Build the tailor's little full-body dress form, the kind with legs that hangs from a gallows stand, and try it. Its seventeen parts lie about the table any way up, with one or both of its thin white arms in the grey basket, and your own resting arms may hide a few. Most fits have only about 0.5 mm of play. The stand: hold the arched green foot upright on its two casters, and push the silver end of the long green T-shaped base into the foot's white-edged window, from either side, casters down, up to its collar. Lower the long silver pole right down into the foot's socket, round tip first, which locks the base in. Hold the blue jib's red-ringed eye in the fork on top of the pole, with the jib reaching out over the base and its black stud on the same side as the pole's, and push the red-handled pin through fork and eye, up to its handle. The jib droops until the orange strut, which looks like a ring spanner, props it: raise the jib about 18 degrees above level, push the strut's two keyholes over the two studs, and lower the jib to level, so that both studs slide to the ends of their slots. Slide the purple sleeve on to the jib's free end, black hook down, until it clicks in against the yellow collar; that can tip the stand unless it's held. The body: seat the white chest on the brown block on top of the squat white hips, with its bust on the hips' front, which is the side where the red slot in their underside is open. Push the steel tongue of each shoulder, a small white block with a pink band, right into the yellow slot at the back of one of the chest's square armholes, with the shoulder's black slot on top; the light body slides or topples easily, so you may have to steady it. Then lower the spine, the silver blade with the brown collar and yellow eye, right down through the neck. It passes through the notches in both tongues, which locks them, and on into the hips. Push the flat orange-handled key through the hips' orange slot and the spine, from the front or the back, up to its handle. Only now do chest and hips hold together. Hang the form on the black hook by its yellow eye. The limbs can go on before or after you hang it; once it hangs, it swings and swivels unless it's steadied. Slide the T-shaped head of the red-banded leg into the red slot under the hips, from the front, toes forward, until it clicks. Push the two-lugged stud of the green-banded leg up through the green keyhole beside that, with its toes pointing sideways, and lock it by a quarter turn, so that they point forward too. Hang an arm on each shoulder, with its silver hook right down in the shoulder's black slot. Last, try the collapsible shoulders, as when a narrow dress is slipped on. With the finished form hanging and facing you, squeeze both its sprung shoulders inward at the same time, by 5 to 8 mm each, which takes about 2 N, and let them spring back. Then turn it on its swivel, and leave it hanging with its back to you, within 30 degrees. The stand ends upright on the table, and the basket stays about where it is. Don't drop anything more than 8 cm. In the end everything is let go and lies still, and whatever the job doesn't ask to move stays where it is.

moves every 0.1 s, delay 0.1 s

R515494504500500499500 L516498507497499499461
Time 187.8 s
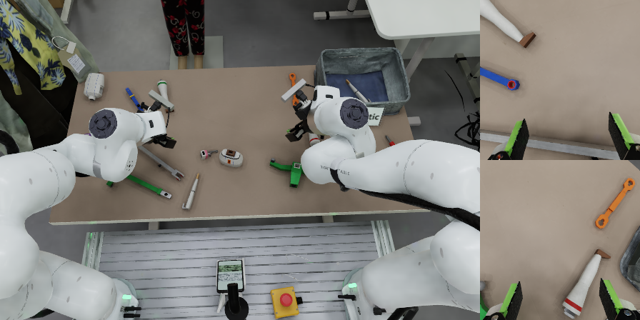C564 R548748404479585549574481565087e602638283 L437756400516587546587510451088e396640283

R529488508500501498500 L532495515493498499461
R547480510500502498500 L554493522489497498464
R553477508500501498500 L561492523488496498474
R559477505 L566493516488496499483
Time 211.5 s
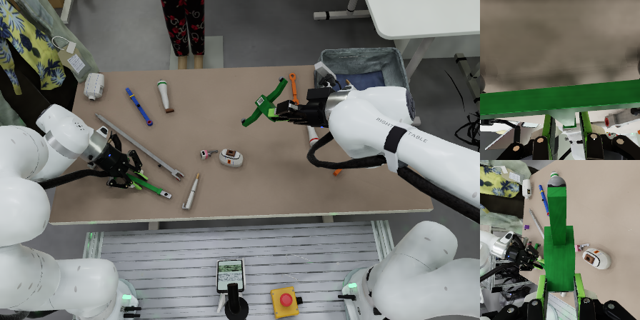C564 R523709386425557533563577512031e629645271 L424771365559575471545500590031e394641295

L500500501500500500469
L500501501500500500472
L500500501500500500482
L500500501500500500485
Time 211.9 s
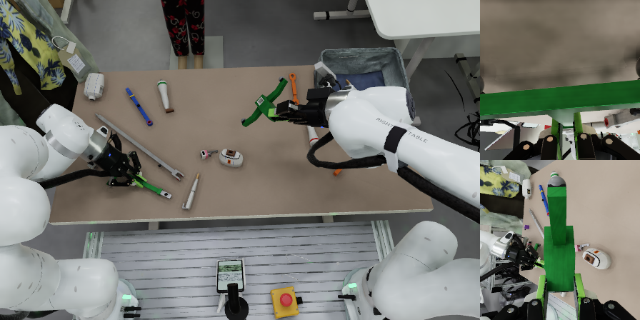C564 R523709386425557533563577512031e629644271 L424771365559575471545500590015e394641294

L500500501500500500485
L500500500500500500485
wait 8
R504503510507496493490 L501486501
R507506519515493487490 L501472502
R509508530521490481490 L513472520503494500490
R508510532524486477490 L524484537505489501490
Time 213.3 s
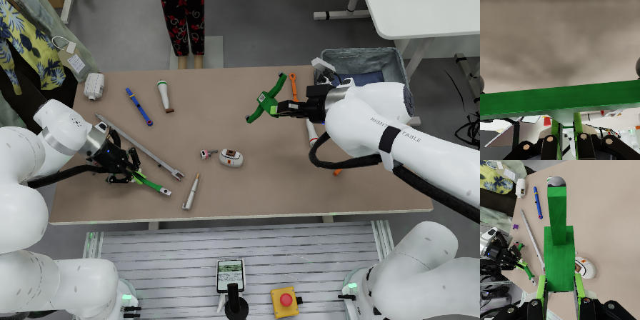C564 R526712393431562538572560535031e625643273 L425762368560576474541498591015e395640293

R509509533523485476490 L536498547505486500490
R509508533523484476490 L539498550504484500490
R507507533522483476490 L537494551504482499490
R506507532521483475490 L538493548504482499490
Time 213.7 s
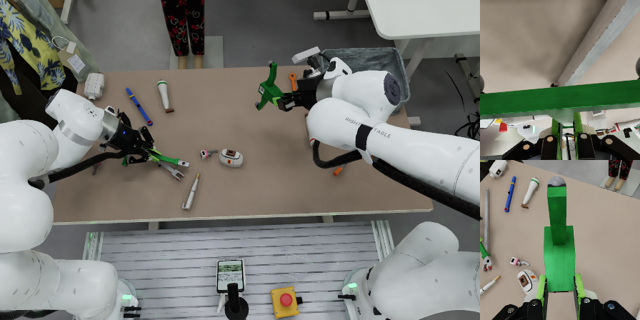C564 R529715407444568546573514567031e617640281 L439761389563577494519492598015e397641296

R505507532521482475490 L541495548503482498490
R504507531520481475490 L542497548502482497490
R502507530519480475490 L544500548500481496490
R501507530518480475490 L545502548500480496490
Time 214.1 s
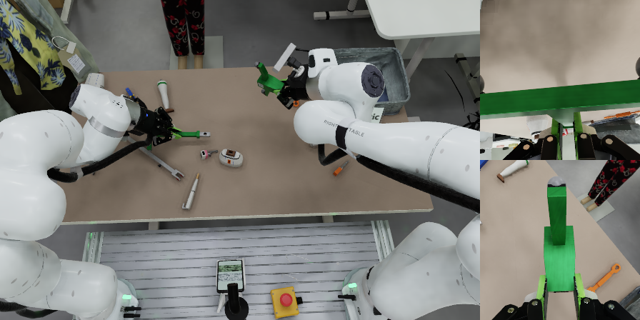C564 R531719420455571554545466582031e608639289 L456760409565575514491490599015e402644305

R499508528518479475490 L549506544498479495490
R498510527517479475490 L551509541497479495490
R497510526516478475490 L548512533495480495490
R495510525515478475490 L544512527495481495490
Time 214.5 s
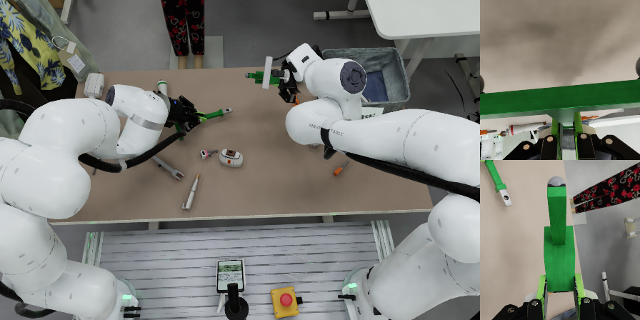C564 R530722430463571560498435576031e600639297 L476764426563572530461497592015e409650318

R493512524515477475490 L532507518497489497490
R492514523514476475490 L524501514499496499490
R492516521514476475490 L510496509
R490515520513476475490 L501498504
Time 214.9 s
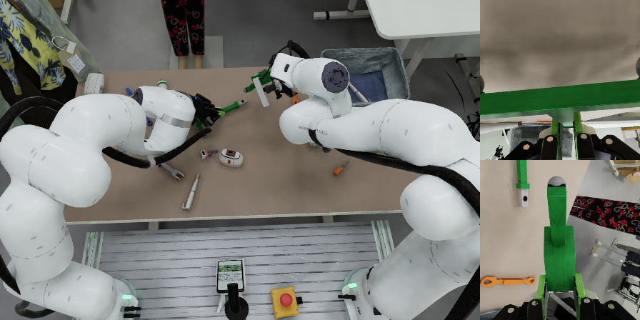C564 R527727438467571562454430555031e593641305 L486767432562571534452501588015e414655324

R489519517513475476490
R489521517513475476490 L500498501
R488523514512474477490 L500497501
R488524512511474476490 L500497501
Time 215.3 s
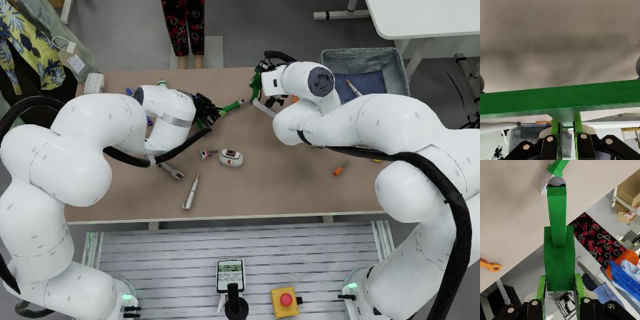C564 R521737445468570564413451510031e586646315 L486767432562571534452501588015e414655325

R489525511511474477490
R487527509511473477490
R488528506510475480490
R491524506509479483490
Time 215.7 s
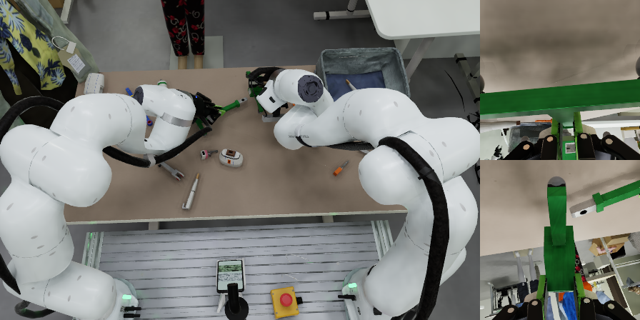C564 R516748448467570563407485467031e582650324 L486766432562571534452501587015e414655325

R492517503506484488490
R493513501504488492490
R498505502502494496490
R500502501
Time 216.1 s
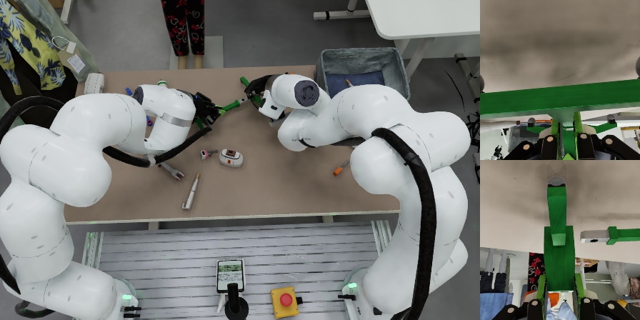C564 R514753449465571562413500451031e581654329 L486766432562571534452501587015e414655325

R497500500
hold
hold
hold
